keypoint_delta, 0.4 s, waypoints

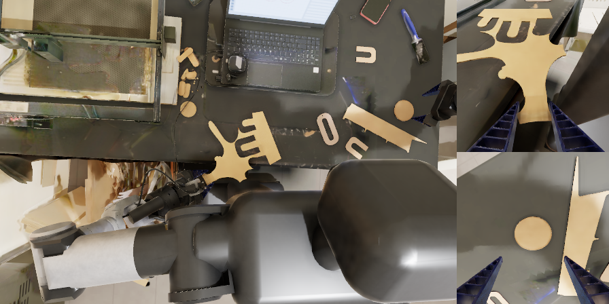R 758 909 166, 0 100 0, -44 0 -90, 91. L 20 967 -81, 77 52 36, 42 0 -91, 45. Camera 992, 9 100 1, 100 -9 0

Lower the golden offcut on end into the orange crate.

R500500500502500504498500496 L378398546498491472547496392
